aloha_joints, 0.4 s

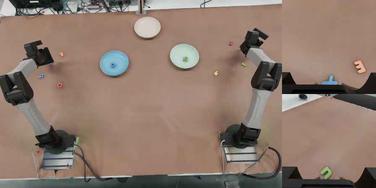R joints -10 145 113 -5 34 21, 603 -721 30, 54 -67 -50, -77 -64 3, 43. L joints 14 127 91 -9 -3 -3, 537 666 36, 68 22 -70, 31 -95 0, 52. Camera -106 6 1023, 36 2 -93, -1 -100 -3
[0.245, 2.219, 1.592, -0.153, -0.049, -0.053, 0.71, -0.181, 2.536, 1.976, -0.096, 0.598, 0.372, 0.58]

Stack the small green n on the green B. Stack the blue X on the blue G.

[0.244, 2.273, 1.604, -0.113, -0.055, -0.062, 0.71, -0.188, 2.606, 2.072, -0.052, 0.591, 0.370, 0.58]
